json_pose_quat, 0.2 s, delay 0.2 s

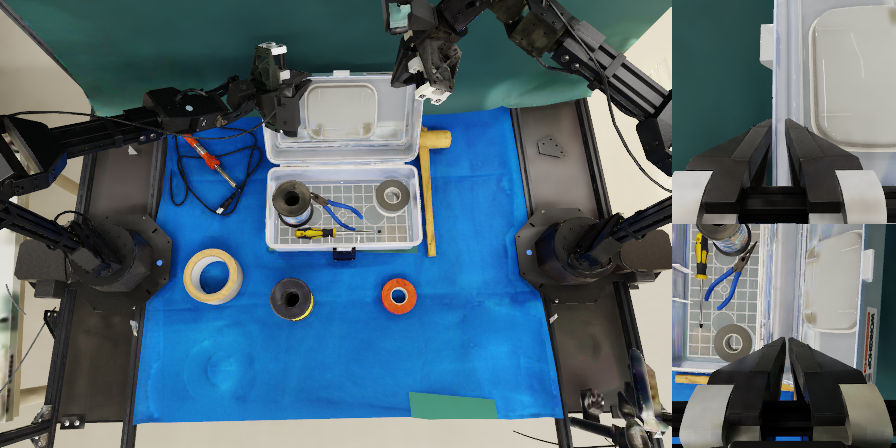R 243 -88 298, -4 49 -87, 100 6 -2, 0. L 323 69 198, 56 -71 -42, -61 -1 -80, 4. Camera -164 13 890, 27 0 -96, -1 -100 -1
{"right": {"position": [0.243, -0.088, 0.298], "rotation": [0.191, -0.665, -0.702, -0.169], "gripper": 0.000}, "left": {"position": [0.323, 0.069, 0.198], "rotation": [0.046, -0.465, 0.703, -0.536], "gripper": 0.004}}

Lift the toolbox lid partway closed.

{"left": {"position": [0.325, 0.070, 0.199], "rotation": [0.047, -0.466, 0.701, -0.538], "gripper": 0.000}}
